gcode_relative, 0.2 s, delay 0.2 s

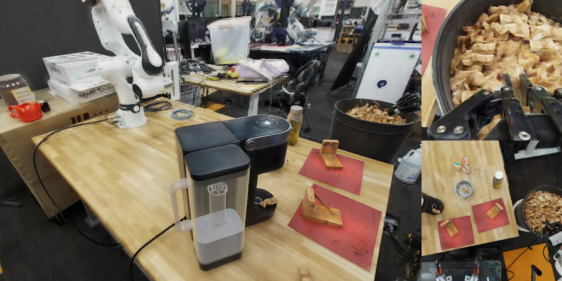R 457 -538 178, 63 23 -74, 45 -89 10, 16. Camera 264 598 542, 69 -52 -50, -61 -79 -2

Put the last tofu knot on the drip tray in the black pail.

G91 G1 X-0.4 Y0.0 Z0.2 A-0.1 B-0.1 C-0.1 S48.2
